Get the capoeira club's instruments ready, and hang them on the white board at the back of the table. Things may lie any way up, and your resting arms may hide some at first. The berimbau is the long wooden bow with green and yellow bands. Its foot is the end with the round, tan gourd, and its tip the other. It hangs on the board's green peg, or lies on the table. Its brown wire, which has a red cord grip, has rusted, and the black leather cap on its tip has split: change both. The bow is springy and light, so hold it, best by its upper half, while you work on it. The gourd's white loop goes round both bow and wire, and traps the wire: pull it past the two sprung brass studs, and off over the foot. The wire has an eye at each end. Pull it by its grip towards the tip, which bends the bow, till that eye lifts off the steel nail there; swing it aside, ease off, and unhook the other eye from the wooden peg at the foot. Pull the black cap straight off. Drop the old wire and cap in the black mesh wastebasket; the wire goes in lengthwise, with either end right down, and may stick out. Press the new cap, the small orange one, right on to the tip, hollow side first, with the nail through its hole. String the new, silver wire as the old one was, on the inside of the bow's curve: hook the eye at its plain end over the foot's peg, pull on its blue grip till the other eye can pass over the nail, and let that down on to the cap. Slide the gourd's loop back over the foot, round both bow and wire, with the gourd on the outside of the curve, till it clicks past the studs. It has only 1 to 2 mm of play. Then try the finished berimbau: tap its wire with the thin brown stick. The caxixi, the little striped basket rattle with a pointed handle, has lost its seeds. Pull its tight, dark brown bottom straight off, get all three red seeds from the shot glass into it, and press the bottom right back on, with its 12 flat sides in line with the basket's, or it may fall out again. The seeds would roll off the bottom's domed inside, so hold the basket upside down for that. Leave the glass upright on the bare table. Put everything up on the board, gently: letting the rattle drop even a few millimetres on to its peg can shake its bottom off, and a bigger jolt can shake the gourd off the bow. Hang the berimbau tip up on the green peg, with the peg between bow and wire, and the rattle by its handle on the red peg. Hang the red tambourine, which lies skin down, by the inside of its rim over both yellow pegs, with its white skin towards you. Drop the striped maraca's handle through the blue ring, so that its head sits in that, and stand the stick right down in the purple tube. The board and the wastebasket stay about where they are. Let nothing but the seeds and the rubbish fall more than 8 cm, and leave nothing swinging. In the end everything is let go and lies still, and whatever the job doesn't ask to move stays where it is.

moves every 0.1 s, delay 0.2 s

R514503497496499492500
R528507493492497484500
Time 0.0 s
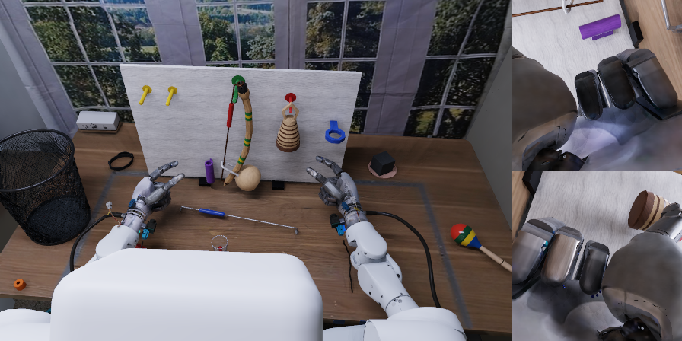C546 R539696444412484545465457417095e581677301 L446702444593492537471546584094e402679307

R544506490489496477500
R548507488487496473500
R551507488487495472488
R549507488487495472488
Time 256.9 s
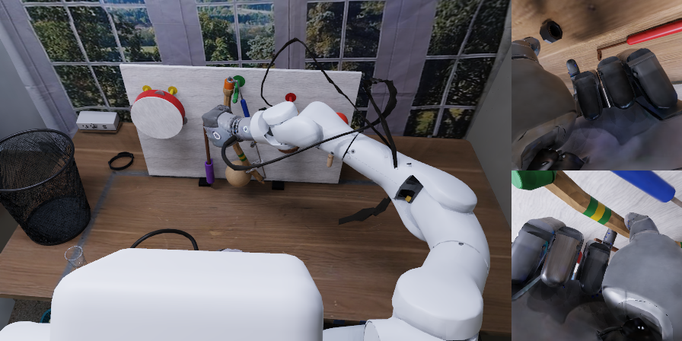C546 R482668459510532594599494492015e576631355 L502727373549587498508497600040e398680276

R499506499
R500506499
R500504500
R500502500
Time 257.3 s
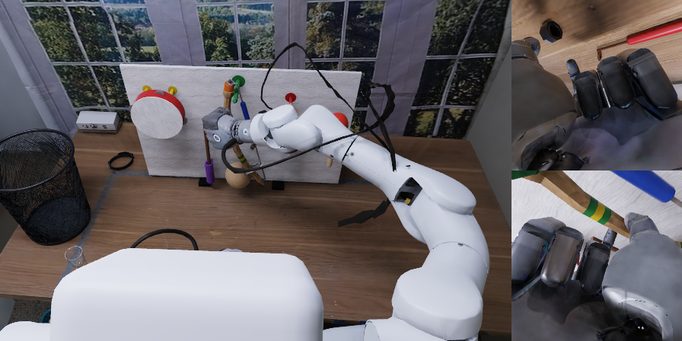C546 R482670459510532594599494492015e576632355 L502727373549587498508497600040e398680276

R500502500
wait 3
R500501500500500500527
R500501500500500500527
R500501500500500500518
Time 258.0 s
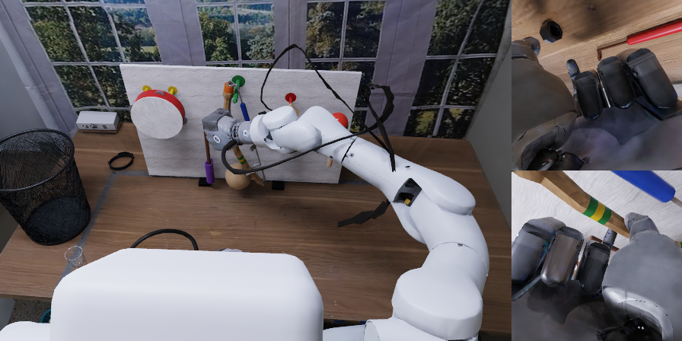C546 R482670459510532594599494492017e576632355 L502727373549587498508497600040e398680276

hold
hold
hold
hold
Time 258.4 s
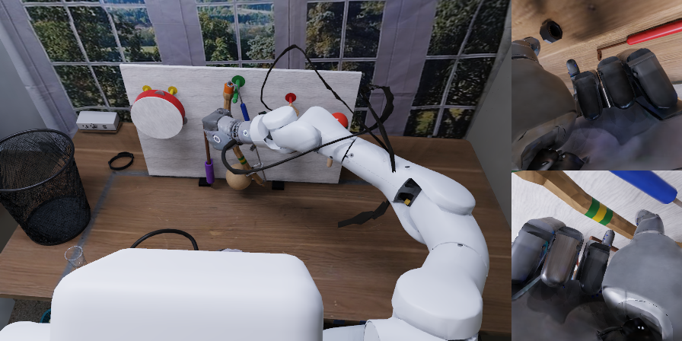C546 R482670459510532594599494492036e577632354 L502727373549587498508497600040e398680276

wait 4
R499496488 L505509500
R498492477 L510518500500499500500
R501486466 L514523498
R506483461 L515524497
R526482464 L511517499
R543483467 L507511499
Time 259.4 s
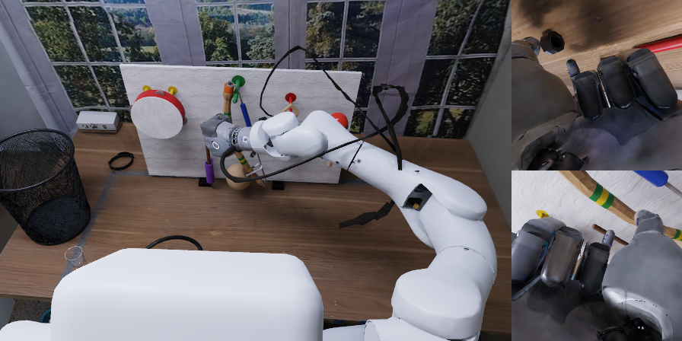C546 R483667447511533594599494491036e584632350 L506734373549587499507497600040e401682277

R555483472 L503505500
R553482470 L501502499
R553482470 L500501499500499500460
R553482471 L500500499500499500460
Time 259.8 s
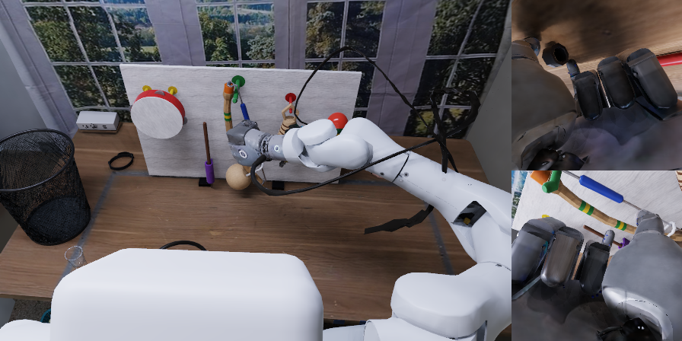C546 R504661434510533594599494491036e601627336 L507737373549587499507497600040e404683278

R553483471 L500501499499500501484
R554483471 L501501498499500501484
R554484471 L501500499500500500484
R554485471
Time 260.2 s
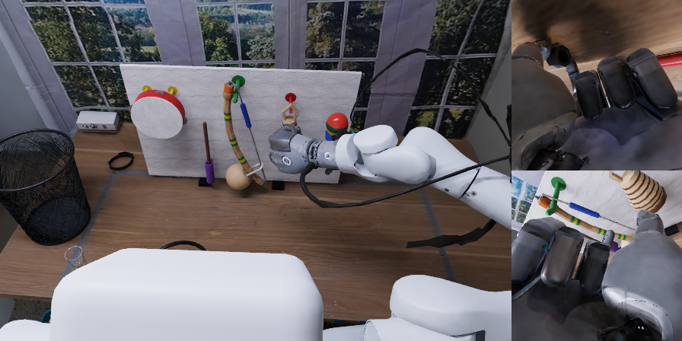C546 R526654422510533594599495492036e614618316 L507737373549587499507497600020e404683277

R564484464e502565437
R587476458e499575427
R608473454500505501500e498572417
R629473453499509501500e498563410
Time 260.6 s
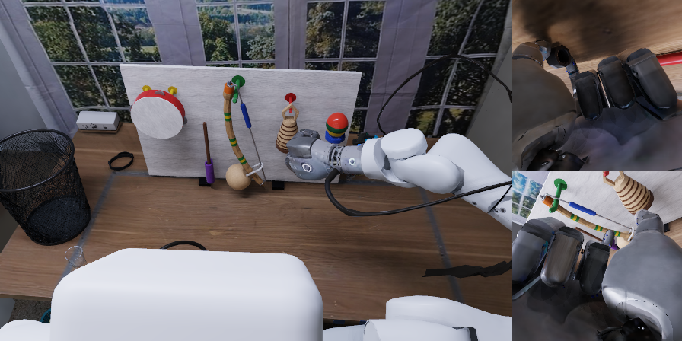C546 R528652416502532595600494500036e616622304 L508737373549587499507497600020e404683277

R633478456498512500500e498549413
R627483460498514500500e498534421
R601489468498512499500e498519439
R563494479498509499500e499507463
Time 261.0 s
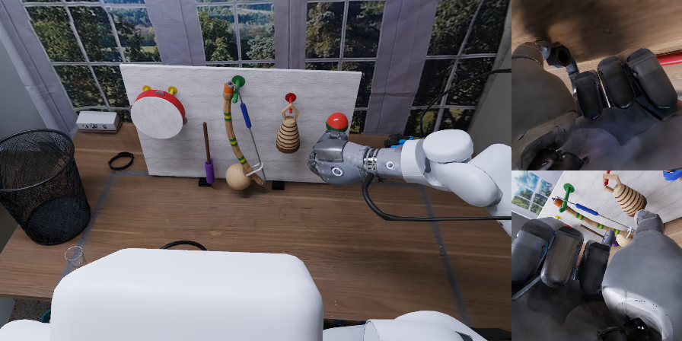C546 R549646407502531595600495499036e615635292 L508737373549587499507497600020e404683277

R522496494500504500500
R500498499
hold
hold
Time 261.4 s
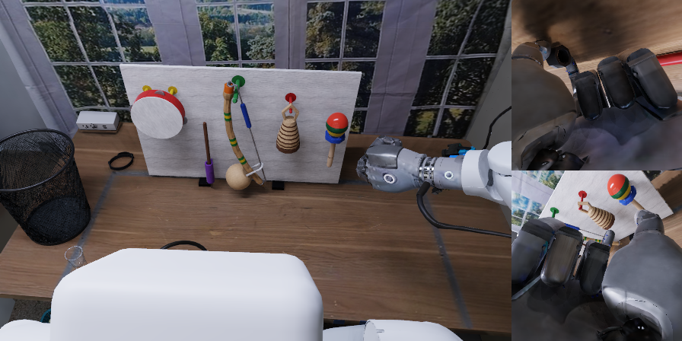C546 R565645401510533594599495491036e615638281 L508737373549587499507497600020e404683277

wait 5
L499488500
L499475500
L487462507501497500490
L474457511501494500490
L459456516500491500490
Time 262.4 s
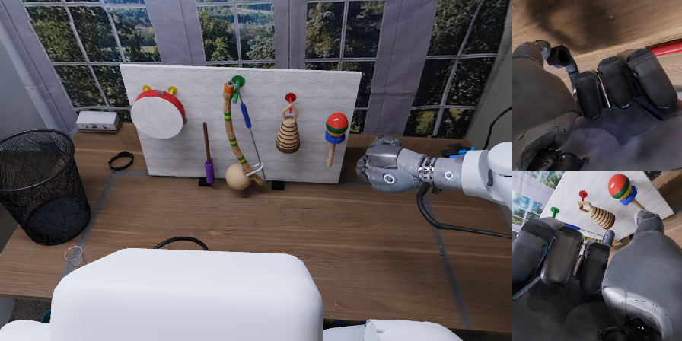C546 R565644401510532594599495491036e615638281 L507729373549587499506498600020e401682276

L451458518500490500490
L445460520501489500490
L443461520501488500490
L442464521500488501490
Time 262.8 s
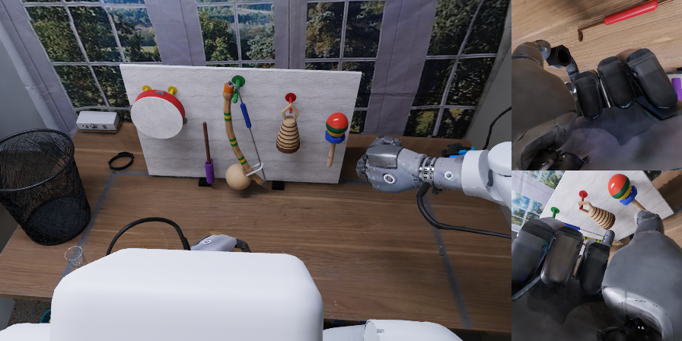C546 R565644401510532594599495491036e615638281 L489712380550587505493498600020e395678272

L442465521500488501490
L441465522501487501490
L440466521501487501490
L440467521500487500490
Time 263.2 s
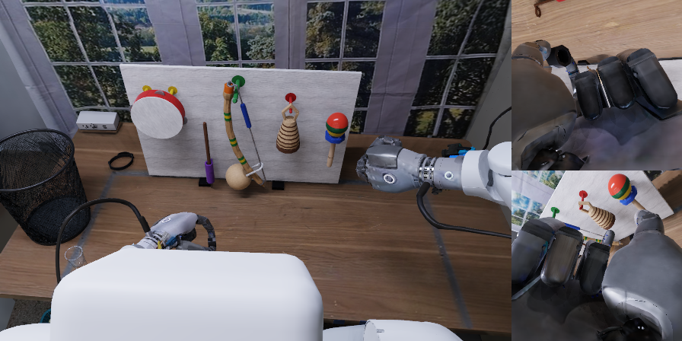C546 R565644401510532594599495491036e615638281 L470700387548587511479499598020e390674269

L439467522500487500490
L438468523501487501490
L437468523501487501490
L437469524501487500490
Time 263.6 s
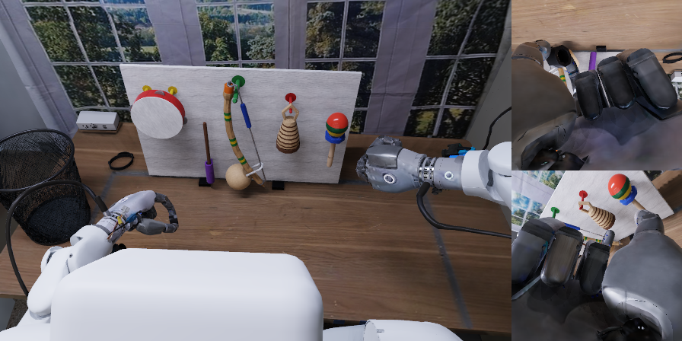C546 R565644401510532594599495491036e615638281 L444687396545587519461501592020e387671269

L436470524501486500490
L435472524501486500490
L436472524501487500490
L435474524501486500490
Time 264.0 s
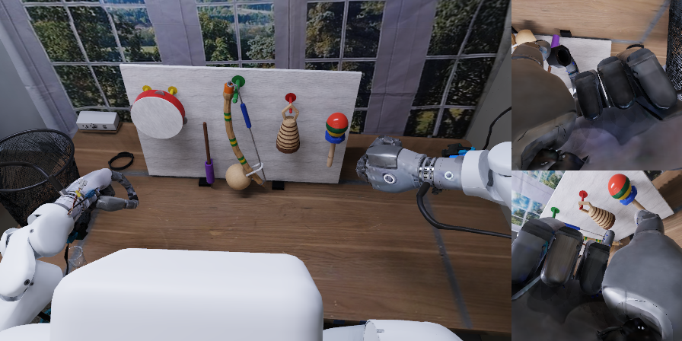C546 R565644401510532594599495491036e615638281 L421677405542587526445501584020e384670273

L435475524501486500490
L436478523500486500490
L436479523500486500490
L435481524501487500490
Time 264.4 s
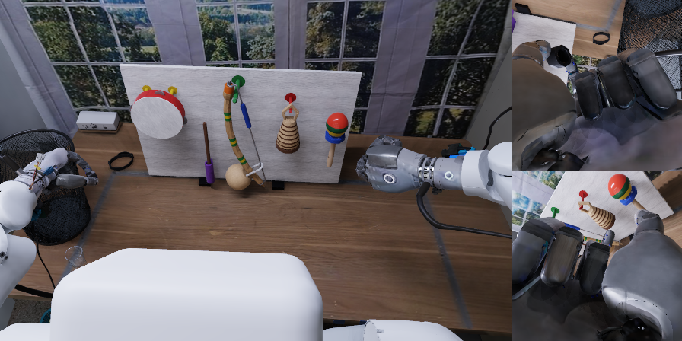C546 R565644401510532594599495491036e615638281 L396669414536587533431502572020e381667281

L435483524501487500490
L440488521500487500490
L445490519500488500490
L459494515500491500490
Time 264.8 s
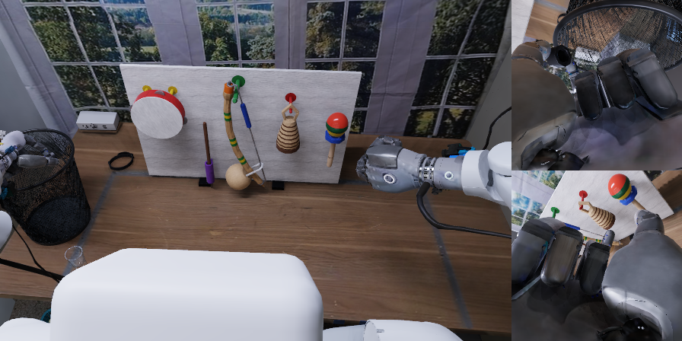C546 R565644401510532594599495491036e615638281 L371663423530587539419502559020e377663290

L469495512500493500490
L484497506500497500490
L493497502
L498498501
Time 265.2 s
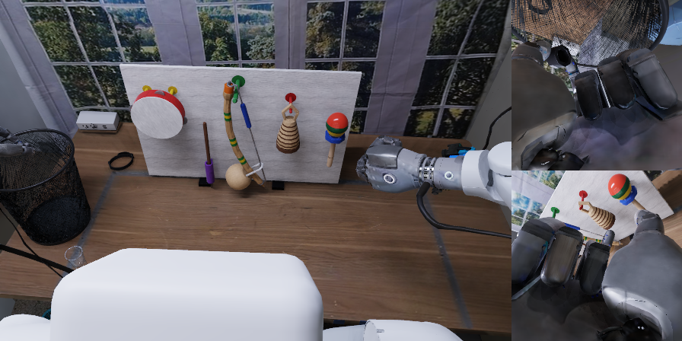C546 R565644401510532594599495491036e615638281 L359662428526587541414502551020e375660295

L499498501
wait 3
L499499500501499500530
L499499500501499500530
L500500500500500500520
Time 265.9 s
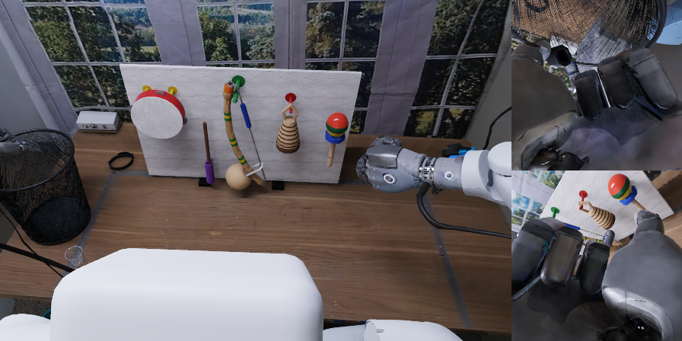C546 R565644401510532594599495491036e615638281 L358662428526587541414502551023e375659296

hold
hold
hold
hold
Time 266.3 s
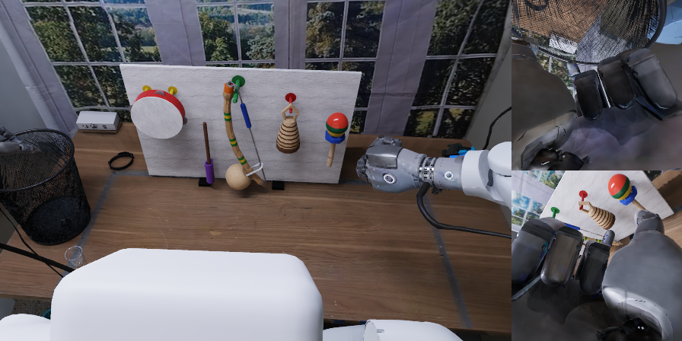C546 R565644401510532594599495491036e615638281 L358662428526587542414502550043e375659296

hold
hold
hold
hold
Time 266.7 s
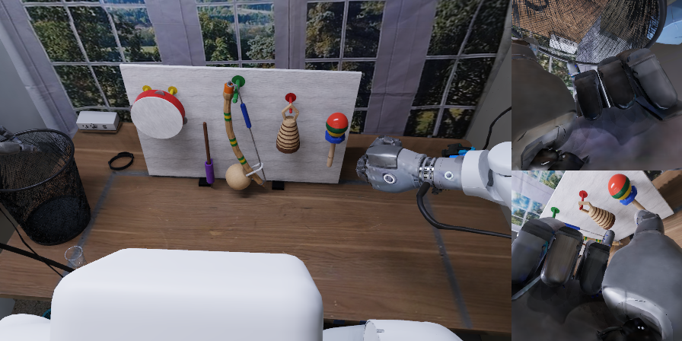C546 R565644401510532594599495491036e615638281 L358662428526587541414502551043e375659296

hold
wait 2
L514501490499504501500
L529502480499508501500
L544506471499512502500
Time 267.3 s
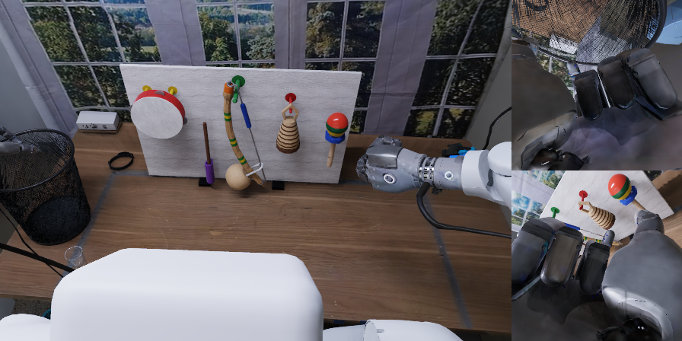C546 R565644401510532594599495491036e615638281 L360662427526588541415502552043e375660293

L552511465498514502500
L557516466497515502482
L557519469497515503482
L559523472497515503494
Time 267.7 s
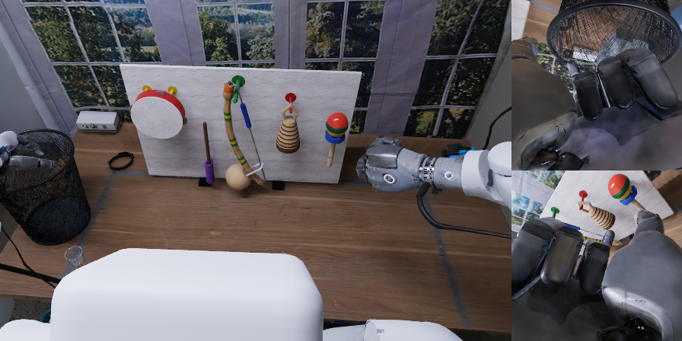C546 R565644401510532594599495491036e615638281 L377664416530589535424500565039e376662284

L559525473497515502500
L559528476497516502500
L559530478497516502500
L559533481497515502500
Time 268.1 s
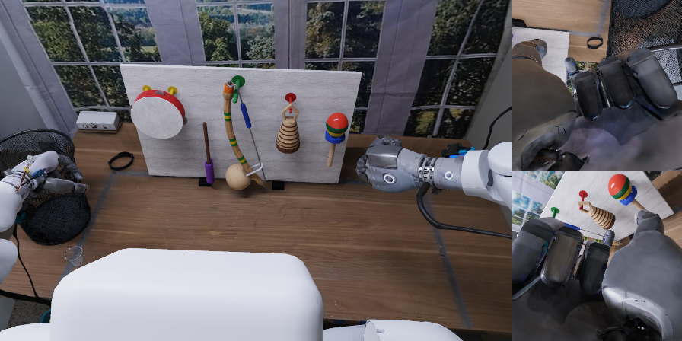C546 R565644401510532594599495491036e615638281 L400672406532591525440499580027e378664274

L560534482497515502500
L560537484496516502500
L559537486497516503500
L558539490497515503500
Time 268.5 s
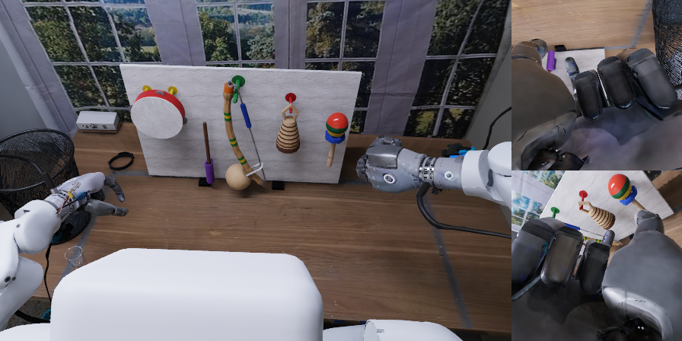C546 R565644401510532594599495491036e615638281 L426686398533593513461501592027e379664271

L558540491497515502500
L557541494497515502500
L556542496497515502500
L555543499497515502500
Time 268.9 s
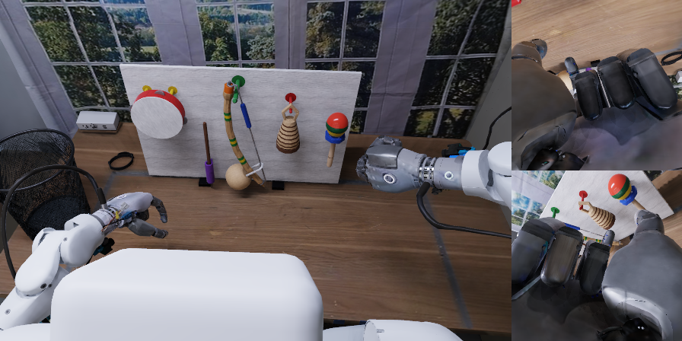C546 R565644401510532594599495491036e615638281 L445699394531595505478502598027e379665276

L553544501498514502500
L547541505498512502500
L544538506498511501500
L534528506499508500500
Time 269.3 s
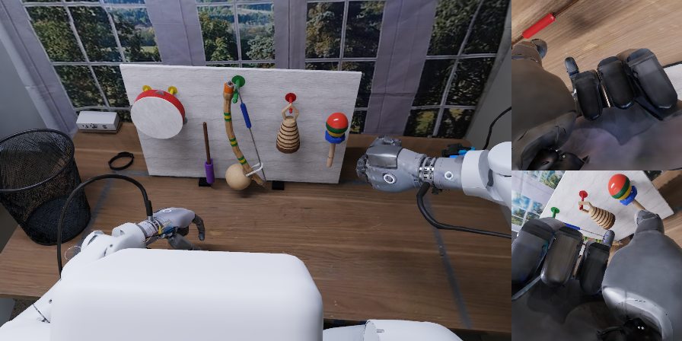C546 R565644401510532594599495491036e615638281 L468719394527596495500506600027e383670290

L525520505499506500500
L513509503
L505501502
L501499501
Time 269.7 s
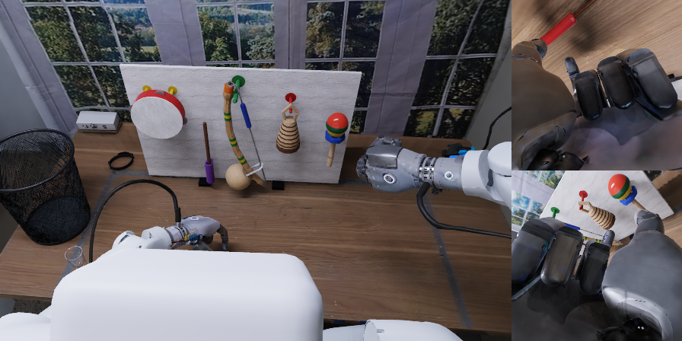C546 R565644401510532594599495491036e615638281 L478728395526596491509507599027e388673297

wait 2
L503507500
L505515500501498500500
L506519498
L507520496
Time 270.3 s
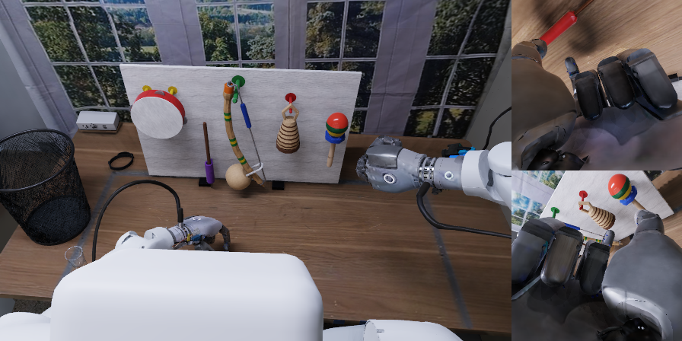C546 R565644401510532594599495491036e615638281 L478730396526596493508506600027e390674297

L505516497
L504511498
L503507499
L502505500
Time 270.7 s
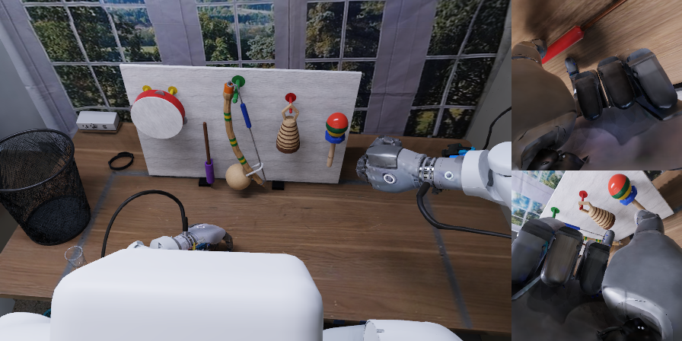C546 R565644401510532594599495491036e615638281 L480737395526596492507506600027e392676297

L501503499
L500503499
L500503499
L500503498
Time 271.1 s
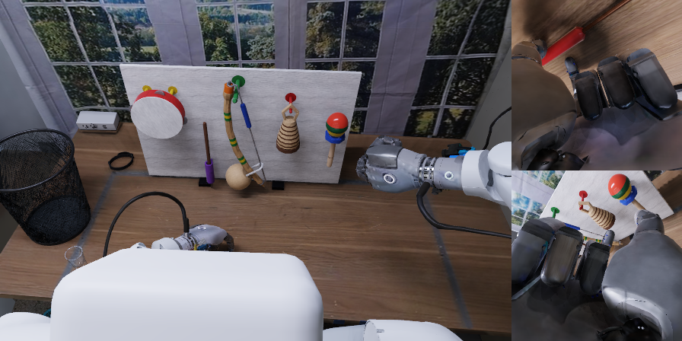C546 R565644401510532594599495491036e615638281 L481737396526596493507505600027e392676297

L500503498
L500503498
L500502498
L500502498
L500502498
L500502498
L500502498
L500502499
L500502499
L500502499
L500502499
L500503498499500500488
L500504498499500500488
L500504498
L500503499
L499503499499500500486
L499504499499500500486
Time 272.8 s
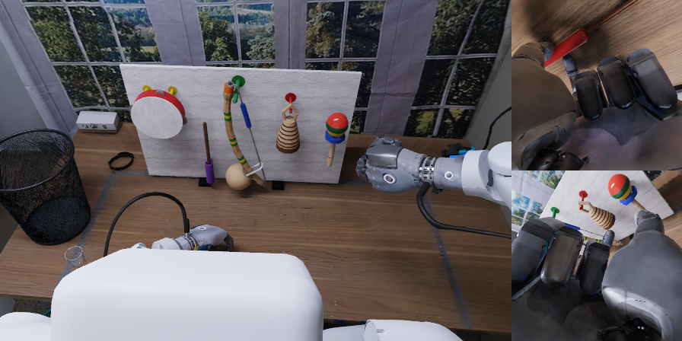C546 R565644401510532594599495491036e615638281 L481737396526596493507506600015e392676297

L499503498499500500493
L499503498499500500493
L499503498500500500493
L499503498
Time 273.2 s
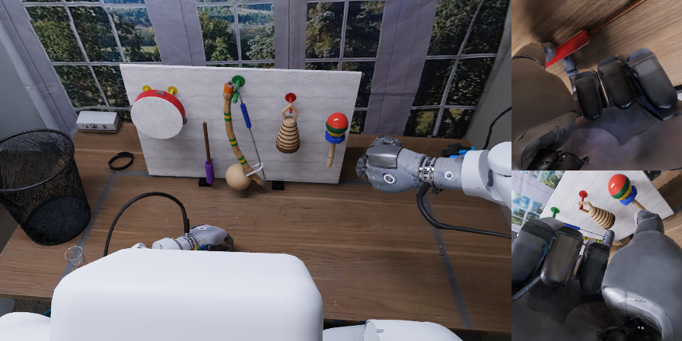C546 R565644401510532594599495491036e615638281 L481738396527596493507506600010e393677297

L499503498
L499503498
L499503498
L499503498
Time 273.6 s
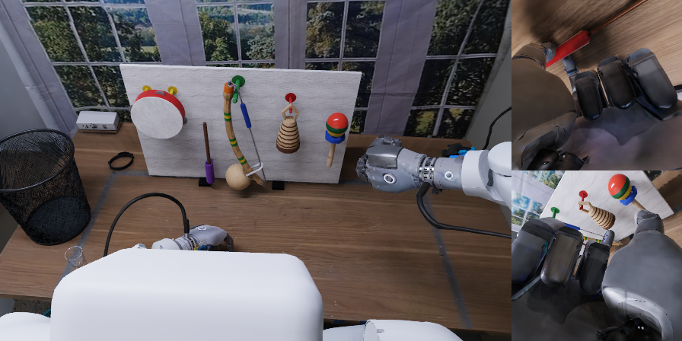C546 R565644401510532594599495491036e615638281 L481738396527596493507505600010e392676297

L499503498
L499503498
L499503498
L499503498
L499503498
L499490498
L499477498
L499456504501499498493
L498440510504497496493
L495431515506495493493
L494429516506495491493
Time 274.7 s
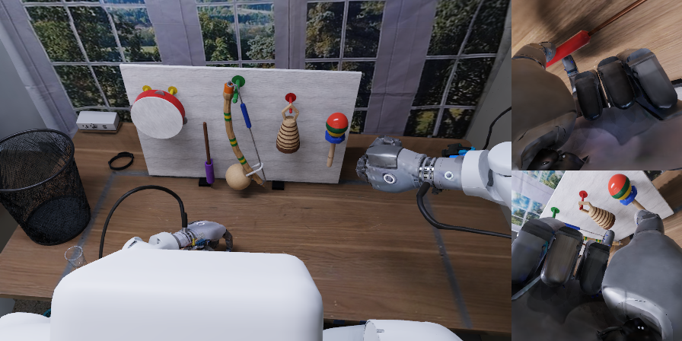C546 R565644401510532594599495491036e615638281 L480725395528596493505506600010e390675296

L489429518507494491493
L487429519508493491493
L483430519508493490493
L481430518508493490493
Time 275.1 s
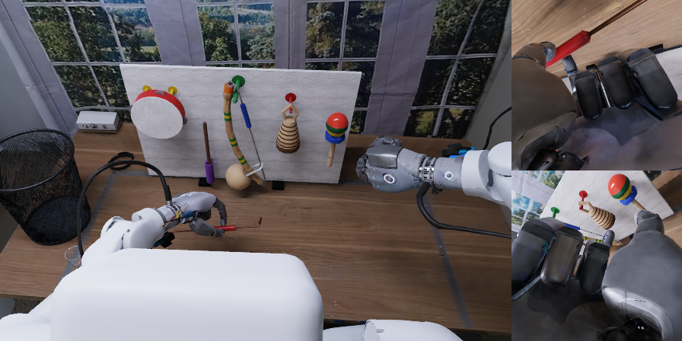C546 R565644401510532594599495491036e615638281 L477698401541591502497499600010e387673295

L476430520508492490493
L475431520508492489493
L472433521508492488493
L470434521509491488493
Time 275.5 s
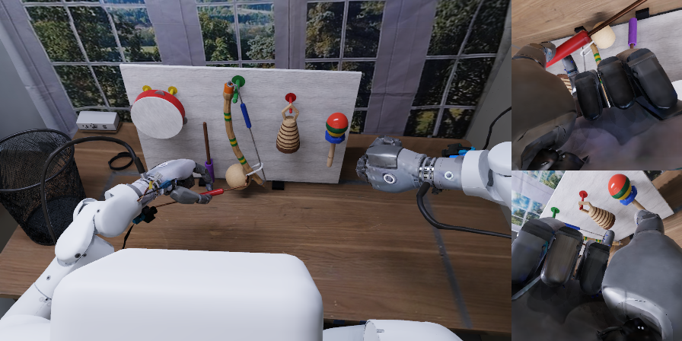C546 R565644401510532594599495491036e615638281 L469672408553583514487492599010e387673295

L466434522509491488494
L465434521509491488494
L461436522510490488494
L459439522510491487494
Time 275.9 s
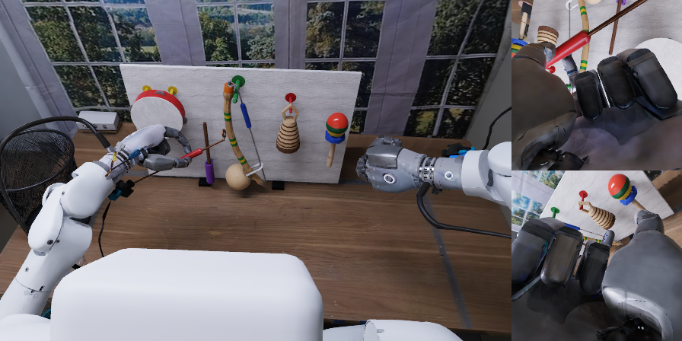C546 R565644401510532594599495491036e615638281 L458649416564571528474486596010e389674297

L455442522509491487494
L452444523509490487494
L449446523510490487494
L447450522509490487494
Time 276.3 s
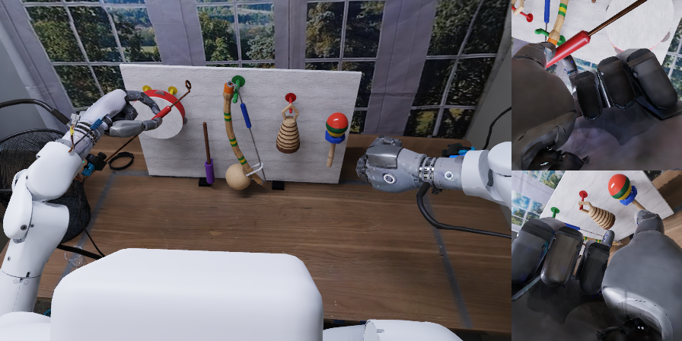C546 R565644401510532594599495491036e615638281 L442628425571555543459482590010e393675302

L444454521509490487494
L443456521510491486494
L439463521510491486494
L437469521509490487494
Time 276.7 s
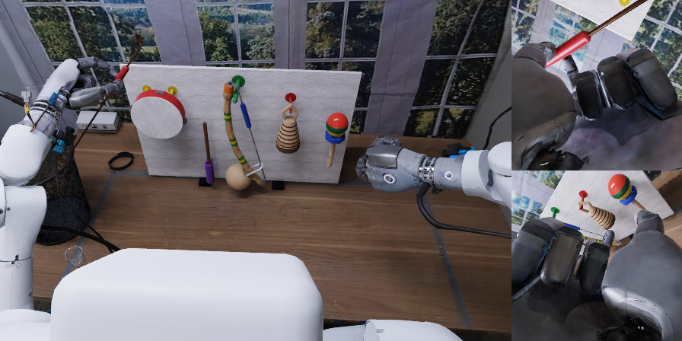C546 R565644401510532594599495491036e615638281 L421612434574536557445482582010e396676309

L440477518508491488494
L444482515507493489494
L456487512505495492494
L466489508505496494494
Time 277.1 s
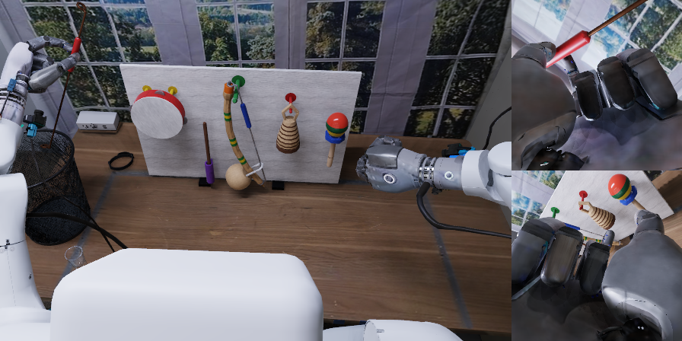C546 R565644401510532594599495491036e615638281 L398604442571518568433485573010e399675315

L483491503504498497494
L493494500
L498494499
L498494498
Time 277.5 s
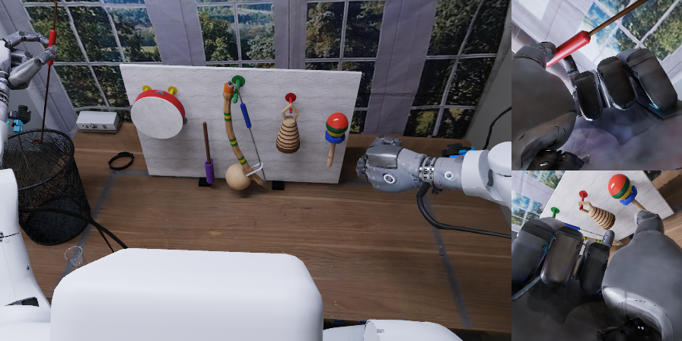C546 R565644401510532594599495491036e615638281 L390603445569512571430487570010e400674318

L498494498
L498494498
L499494498
L499494498
L499496499
L499496499
L499496499
L499496499
L499496499
L499497499
hold
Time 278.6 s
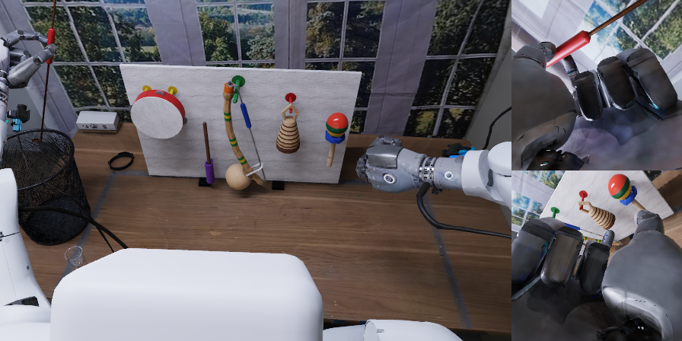C546 R565644401510532594599495491036e615638281 L390602445569511571430486570010e400674318

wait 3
L496511498
L492522497
L486538497
L484546496
